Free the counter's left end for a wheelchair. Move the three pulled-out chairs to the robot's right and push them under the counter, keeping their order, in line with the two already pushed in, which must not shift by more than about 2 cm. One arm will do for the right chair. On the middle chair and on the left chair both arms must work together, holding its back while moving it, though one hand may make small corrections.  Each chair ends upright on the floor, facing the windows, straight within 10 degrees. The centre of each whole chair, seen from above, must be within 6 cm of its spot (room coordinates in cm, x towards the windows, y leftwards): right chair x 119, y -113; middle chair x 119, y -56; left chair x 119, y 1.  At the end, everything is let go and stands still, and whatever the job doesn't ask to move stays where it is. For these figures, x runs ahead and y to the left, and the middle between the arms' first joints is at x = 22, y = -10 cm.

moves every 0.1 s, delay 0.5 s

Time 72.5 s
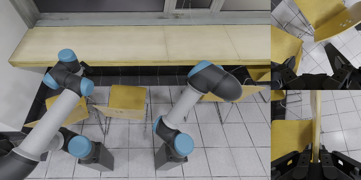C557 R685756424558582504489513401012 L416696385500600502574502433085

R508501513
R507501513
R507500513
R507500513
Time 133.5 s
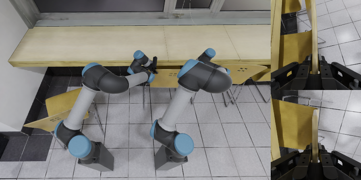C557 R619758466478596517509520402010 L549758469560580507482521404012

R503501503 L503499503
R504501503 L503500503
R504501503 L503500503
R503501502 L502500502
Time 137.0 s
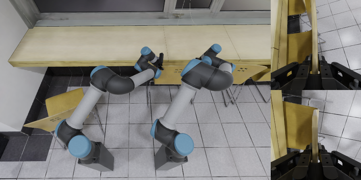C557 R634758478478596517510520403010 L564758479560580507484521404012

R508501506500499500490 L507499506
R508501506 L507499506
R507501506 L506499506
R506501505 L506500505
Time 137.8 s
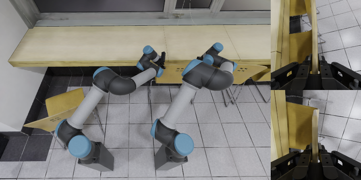C557 R639758481477596517511520403010 L568758482560580507484521403012

R504501503 L503500503
R504502503 L503500503
R503502503 L503500503
R503502502 L503500503
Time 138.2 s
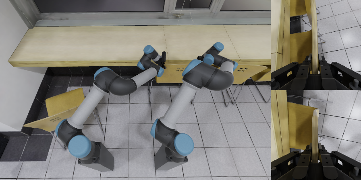C557 R640758482477596517511520403010 L569758483560580507484521404012

R503502502 L502500503
R503501502 L502500503
R503501502 L502500503
R503501502 L503500503
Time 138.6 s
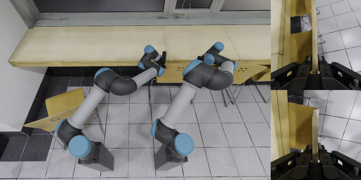C557 R641758483477596517511520403010 L570758484560580507484521404012

R503502502 L503500503
R504502503 L503500503
R503502502 L502500502
R502501502
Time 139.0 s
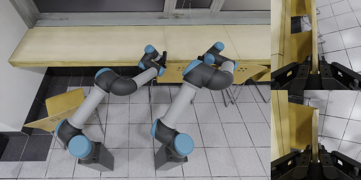C557 R641758483477596517511520403010 L571758485560580507484521404012

hold
hold
hold
hold
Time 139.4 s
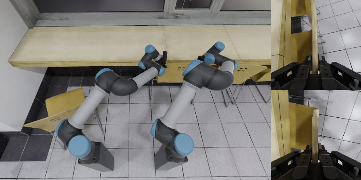C557 R642758484478596517511520403010 L572758485560580507484521404012

R500501500500500500540 L500499500500499500540
R500501500500500500540 L499499500500499500540
R500500500500500500540 L499499500500499500540
R500500500500500500540 L499498500500499500540
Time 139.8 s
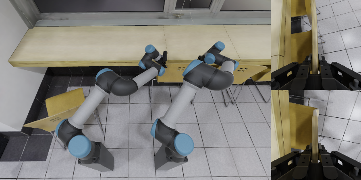C557 R643758484477596517511520403010 L572758485560580507484521404012

R500496500500500500540 L499494500500500500540
R499493500500500500540 L499490500500500500540
R499487499500500500539 L499485500500500500539
R499482499500500500534 L499482500500500500533
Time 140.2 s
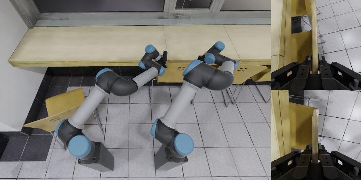C557 R643758484477596517511520403016 L572759485560580508485521403018

R499478499500500500531 L499478500500500500529
R499475499500500501519 L500476500500500500518
R498474499500500501505 L500474500500500500505
R498474499 L500474500
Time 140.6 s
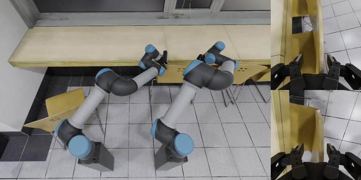C557 R643757484478596517511520403054 L572757485560580508485521403056

R498474498 L499474500
R498474498 L499473500
R498474498 L499473500
R498473498 L499473500
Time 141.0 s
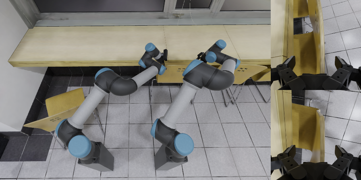C557 R643752484478596517511520403084 L572752485560580508485521403085

R499473499 L500473500
R499474499 L500473500
R499474499 L500473500
R498474498 L499473500
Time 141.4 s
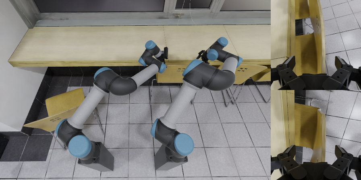C557 R643747484477596518511521403084 L572747485560580508485521403085

R498473498 L499473500
R498473498 L499473499
R498473498 L499473499
R498474499 L499473500
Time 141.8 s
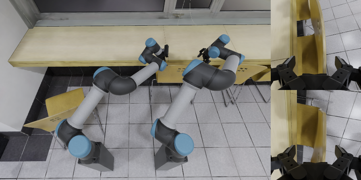C557 R643741484477596518511521403084 L572741485560580508485521403085

R498480499 L499479500
R498486499 L500485500
R498491499 L500491500
R498494498 L500494500
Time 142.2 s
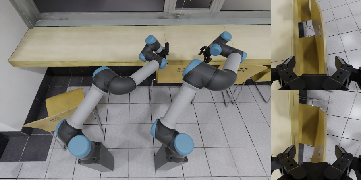C557 R643735484477596518511521403084 L572735485560580508485521403085

R498497498 L499496500
R498499499 L499497500
L499498500
hold
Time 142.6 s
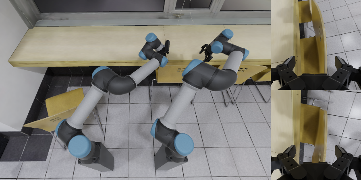C557 R643730484477596518511521403084 L572731485560580508485521403085

R499502500
R500502500
R500502500
hold
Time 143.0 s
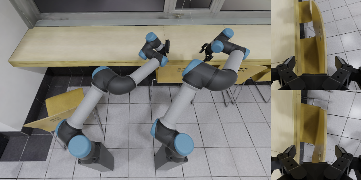C557 R643729484477596518511520403084 L572730485560580508485521403085

hold
L495501503
L479502511500499501500
L454503523500498503500
L422506537501497504500
L386509549501497506500
L401509541501497505500
L373510546500497507500
L403509533500497505500
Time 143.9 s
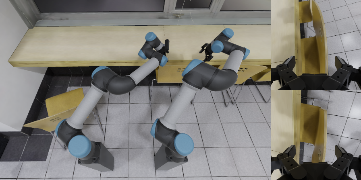C557 R643729484477596518511520403084 L569729487560580508485521403085

L369511537500496506500
L397509527500497505500
L357511529499496506500
L387509521499497505500
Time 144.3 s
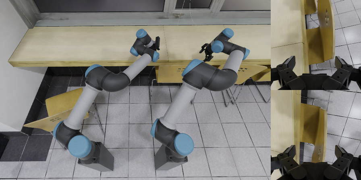C557 R643729484477596518511520403084 L546731499556582511487522403085

L343512519498496506500
L376510512498497505500
L331512506498496506500
L368510501498497504500
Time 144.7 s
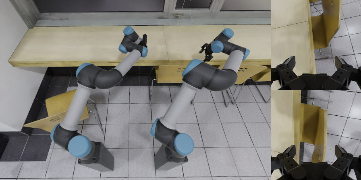C557 R643730484477596517511520403084 L519732508552584513489522403085

L324512490497496505500
L363510488498497504500
L398508488498498503500
L361510474497497503500
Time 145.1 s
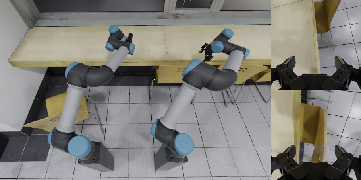C557 R643730484477596517511520403084 L486734515548587514490521403085

L392508477497498502500
L338511455496496503500
L370509461497497502500
L402508467497498502500
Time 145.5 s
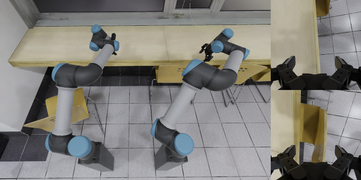C557 R643730484477596517511520403084 L449735515544589515492520402085

L369509445497497501500
L398508454497497501500
L352510422496496500500
L383509434497497500500
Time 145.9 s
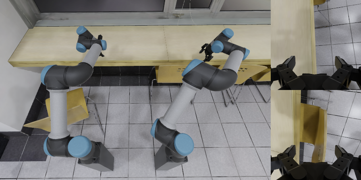C557 R643730484477596517511520403084 L418737510542590514494518402085

L412507447497498500500
L387508420497497499500
L414507435497497499500
L379509396497496498500
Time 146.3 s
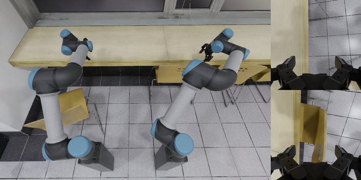C557 R643730484477596517511520403084 L390738500540591513496516401085

L405507414498497498500
L385508379497496497500
L414507403498497497500
L401508370498496496500
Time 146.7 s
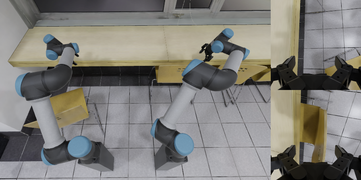C557 R643730484477596517511520403084 L363739485540591512499514401085

L427507398499497496500
L420507368499495495500
L442506397499496496500
L439506369500495494500
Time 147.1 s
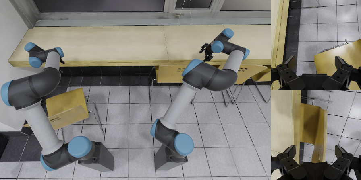C557 R643730484477596517511520403084 L335740463541590512502512401085

L457505399500497495500
L456505374501496494500
L470504403501497495500
L471504382502496495500
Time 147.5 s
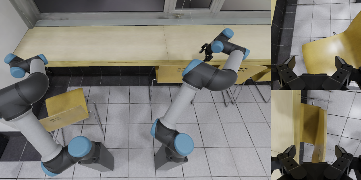C557 R643730484477596517511520403084 L314741436543589513505512401085

L476504368503495494500
L484504392502496495500
L490504384503495494500
L497504386504495494500
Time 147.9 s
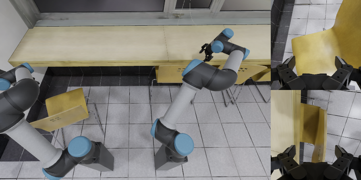C557 R643730484477596517511520403084 L301742410546587515509512401085

L502504388505495494500
L507503396505495494500
L510503413504496495500
L510502436503497496500
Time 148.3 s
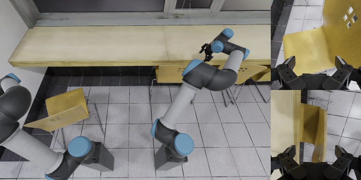C557 R643730484477596517511520403084 L294742382549585518513513402085

L508502459502498497500
L506503477
L505503488
L504503494
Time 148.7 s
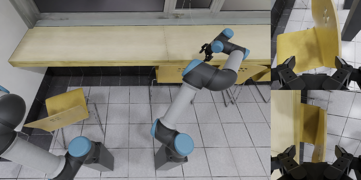C557 R643730484477596517511520403084 L293742357552582523518517403085

L503503497
L503503498
L502502499
L502502500
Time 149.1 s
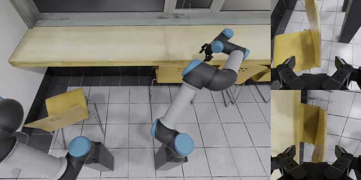C557 R643730484477596517511520403084 L294742347553581526519518404085

hold
hold
hold
hold
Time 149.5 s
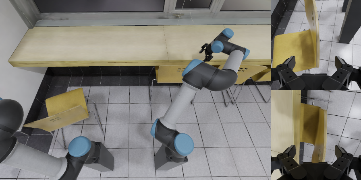C557 R643730484477596517511520403084 L295743346553581526520518404085

hold
R494500502
R478501508499499499500
R453502517499498499500
R421503526499496499500
R386505533498495499500
R401504527499496499500
R374505528498495499500
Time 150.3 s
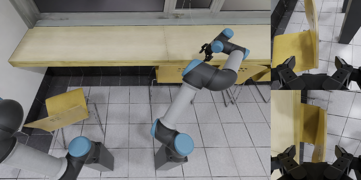C557 R642730484477596517511520403084 L295743346554580526520518404085

R346505526498494499500
R372504520499495499500
R340505515499493499500
R379503508499495499500
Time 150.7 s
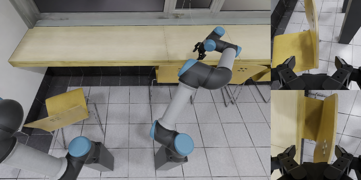C557 R623731491477596515514519403084 L295743346554580526520518404085

R343505500499494498500
R378503497499495499500
R338505486499494498500
R374503486500495499500
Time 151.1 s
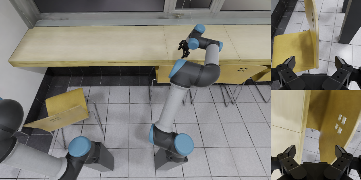C557 R591732499477597513519517403084 L295743346554580526520518404085

R334504471500494499500
R371503474500495499500
R332504454500493499500
R370503461500495499500
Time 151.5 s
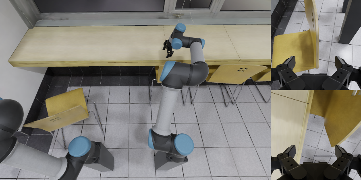C557 R558733501478597511524516404084 L295743346554580526520518404085

R403502469500496500500
R372503448500495500500
R401502458500496500500
R356504428501494500500
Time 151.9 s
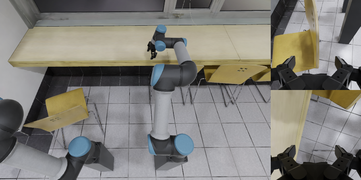C557 R522734496478597509528515405084 L295743346554580526520518404085

R385503439501495500500
R353504409501494500500
R387503426500495500500
R417502443500497500500
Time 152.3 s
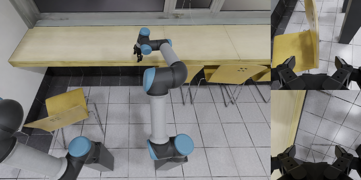C557 R492735488478597508532515407084 L295743346554580526520518404085

R396502418500495500500
R420501435500496500500
R389503399501495501500
R413502417501496501500
